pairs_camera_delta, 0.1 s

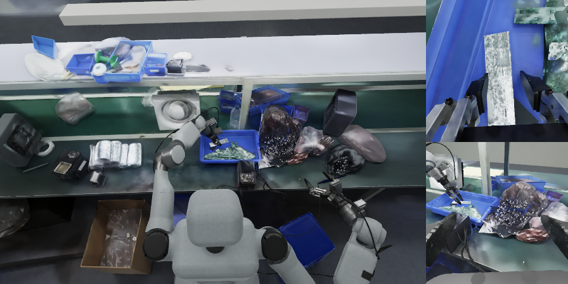R 466 154 1045, -35 -58 74, 93 -32 20, 100. L 43 4 1526, 43 39 82, 33 77 -54, 41. Camera 1275, -2 -57 -82

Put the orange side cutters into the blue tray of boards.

L: position x=+1 y=-3 z=-2 rotation rx=+0.2 ry=+0.2 rz=-0.2 grip=+1
